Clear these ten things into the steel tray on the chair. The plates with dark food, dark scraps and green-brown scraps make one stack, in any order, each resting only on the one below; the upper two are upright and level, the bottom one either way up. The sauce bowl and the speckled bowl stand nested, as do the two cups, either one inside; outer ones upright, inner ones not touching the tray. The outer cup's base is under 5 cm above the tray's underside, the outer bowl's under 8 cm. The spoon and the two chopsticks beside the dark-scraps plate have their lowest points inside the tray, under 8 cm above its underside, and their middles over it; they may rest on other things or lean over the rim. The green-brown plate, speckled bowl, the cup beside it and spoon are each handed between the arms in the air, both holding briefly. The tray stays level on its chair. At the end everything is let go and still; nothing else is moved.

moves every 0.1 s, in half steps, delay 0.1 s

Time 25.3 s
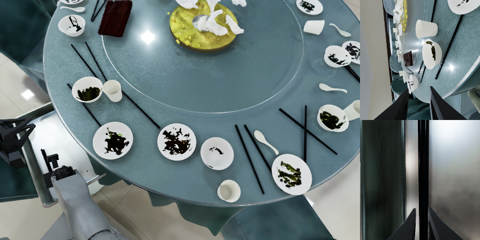C566 R359755285437577508572554544015e461676203 L397644310554536576484593468026e282662212

R529424497
R537416494504500499500e570482493
R542414493509498499500e581476498
R556418493518496498500
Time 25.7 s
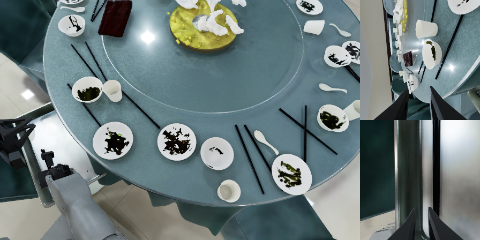C566 R363739283436577509571553546015e471674200 L397644310554536576484593468026e282662212

R567424495523496499500
R574432483526494499500e606458478
R578432480528494498500e609452476
R586430484529494497500
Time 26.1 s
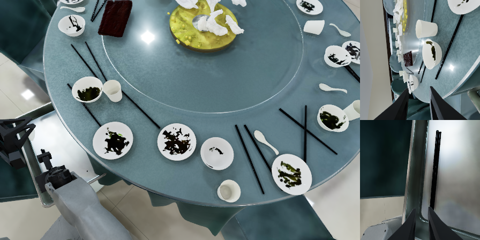C566 R374724280436574520569544557015e488667197 L397644310554536576484593468026e282662212

R584424491530496498500
R579428484529494500500
R577434478529494500500
R580438479528494498500
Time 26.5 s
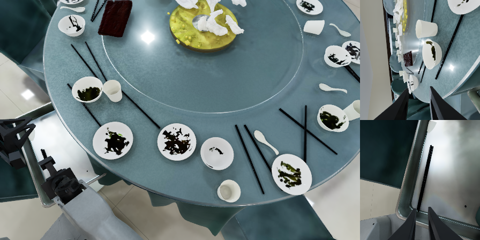C566 R388708278435568533566530568015e505658189 L397644310554536576484593468026e282662212

R580438482528494498500
R582436485528496498500e559458430
R583438487527496496500e552462423
R585444483524498496500 L493504497490502492500
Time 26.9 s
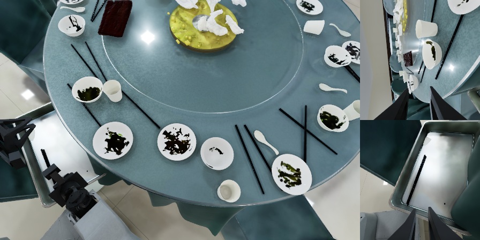C566 R404694276434561544564514576015e518648178 L397644310554536576484593468026e282662210

R583452477521496495500 L487508495480504485500
R589448485520496494500 L495516479479512476500
R599444495522500492500e543442432 L514526461480522468500
R604446499522500490505e537444426 L540536448497526471500
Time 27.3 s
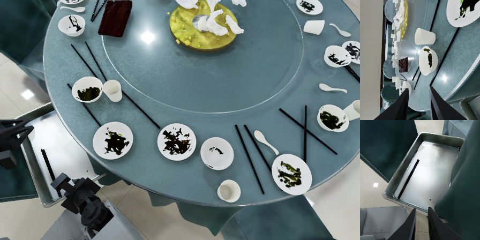C566 R419684273434556550561501579015e527638165 L398645305568534565496590457026e283660204

R602452490519500489505 L554540448513522477500e512490436
R603460487515500490500 L577544440523522484500e516500463
R610454495516500489500 L586542438528520488500
R626450503519502485500 L584550445524506510500
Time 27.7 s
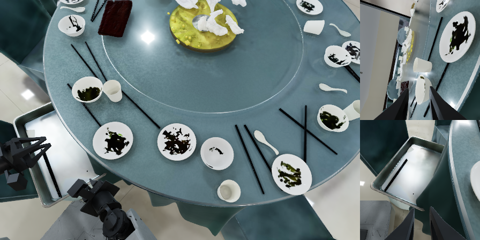C566 R437675271436553556559488580019e533627152 L413653293581515556503595470026e286660194

R633452503518504483500 L574552456518492526500
R639456501515506480500 L562544477510486529500
R643458503512506479500e506446431 L552542494506484527500e559546515
R647458506512506479500e501452438 L535536512504486517500e547536519
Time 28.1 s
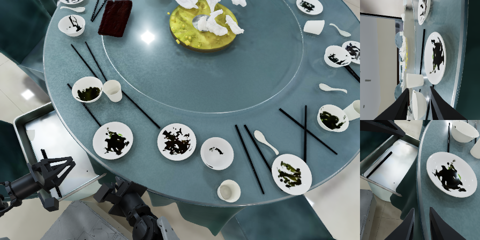C566 R462665271444554562557471577019e536614140 L425664285573526563484596478026e293665195

R648466507511508480500 L525526519503494508500
R641484497505508479500 L516520516
R647472506507510475500 L511518512
R650464511510510476500 L505510507
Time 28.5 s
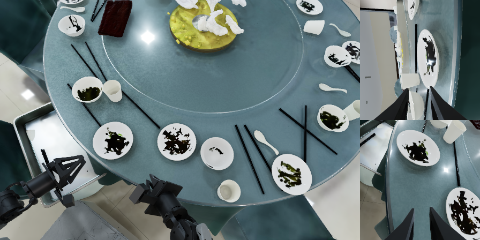C566 R490660273455557569556458571019e536606131 L429669288570528565481596479026e298670198

R650466506510510476500 L502504503
R649476497507510475500
R648480493506510474500
R650482489508510473500
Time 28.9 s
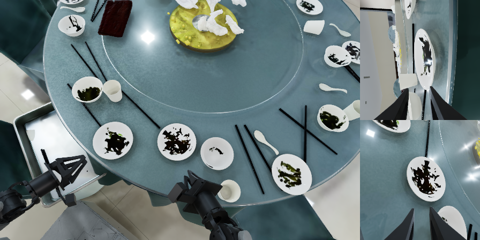C566 R519655274469559575552445565019e536600126 L429670288570529565480596479026e299670198

R651482486508510473500
R648490476507510471500
R648496471507512471500
R643504460506512469505e490494475
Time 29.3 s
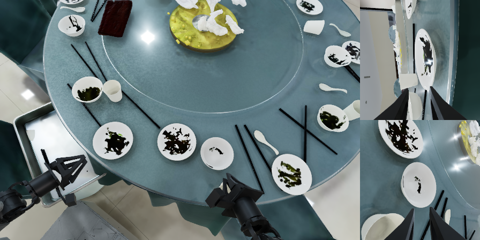C566 R548653270486559579543431559019e535597123 L429669289570528566481596479026e299670198

R641512451505512468505e489496474
R642532434505512465500
R638562415501514466500
R627568413497514468500
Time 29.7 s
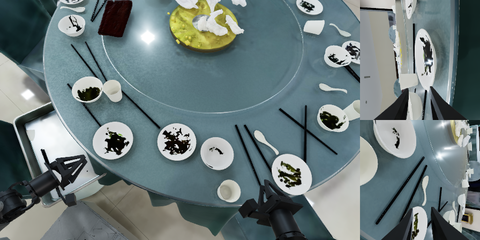C566 R575655261507556583529420552023e534596119 L429669289570528566481596479026e299670198

R616548432503512469500
R591538457503508476500
R571540468502506482500
R544538487501504487500
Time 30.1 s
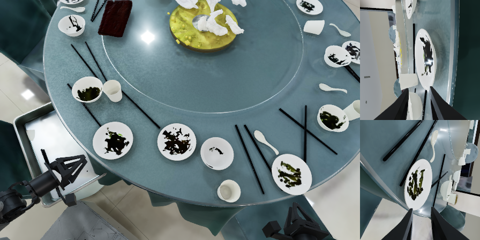C566 R596662250523551583516414548023e533596117 L429669289570528566481596479026e299670198

R524538500499502496500
R510530510
R506520513502500499500
R503512508
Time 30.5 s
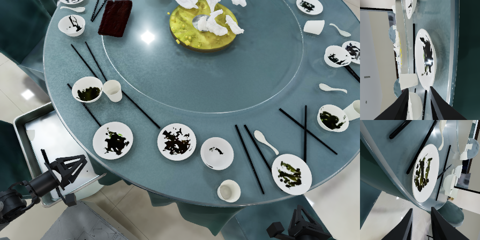C566 R600668251525550583515413548023e533599119 L429669289570528566481596479026e299670198

R501508502
R499504498
hold
hold
hold
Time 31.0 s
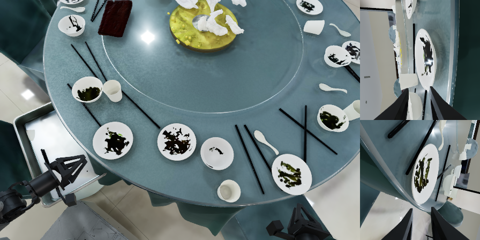C566 R600668251525550583515413548023e534600120 L429669289570528566481596479026e299670198

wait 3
L503502501496498505500
L504506502490498510500
L509508506486498515500
L511506509484498516500
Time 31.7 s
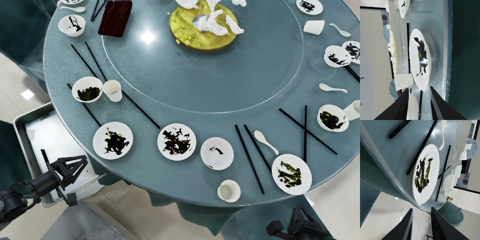C566 R600669251525550583515413548023e534600120 L430672289567538564474593472026e302672199

L513508513482498517500
L515508514482498517500
L521514520484498516500
L527520525484500516500
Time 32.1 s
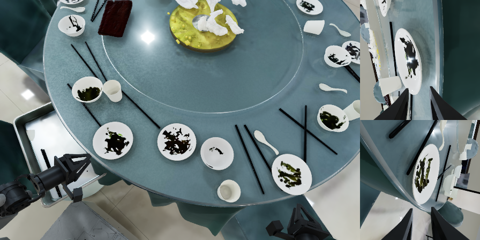C566 R600669251525550583515413548023e534600120 L432675291560554559463584460026e310677205

L529522531491500508500
L531516535
L525512526
L520512518
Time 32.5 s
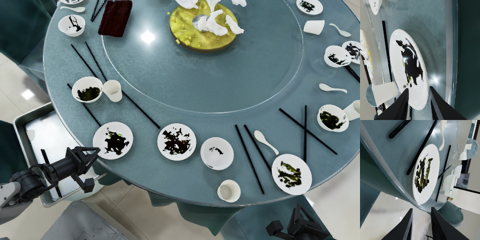C566 R600669251525550583515413548023e534600120 L438679297558558557460581457026e318681211

L510504510498500501473
L505500504498500501473
L502500499500500500487
L499502498500500500495
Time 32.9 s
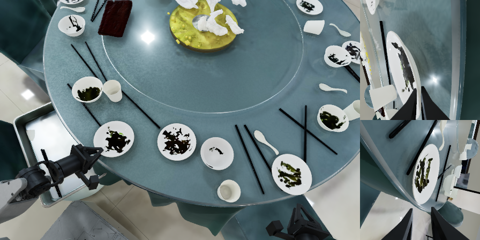C566 R600669251525550583515413548023e534600120 L439679298558559557460581457005e321682212

L499502498500500500495
L500502500500500500495
L500488500
L500478500
L499460498
L501444502
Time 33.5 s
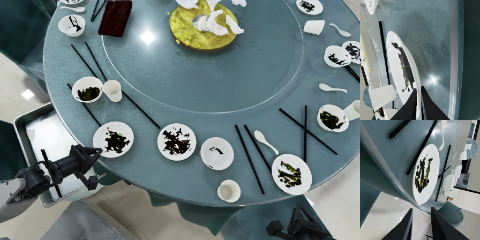C566 R600669251525550583515413548023e534600120 L438678297557561555458579455005e322682213

L503432505
L505432507e519508535
L503456505e511504526
L503476505
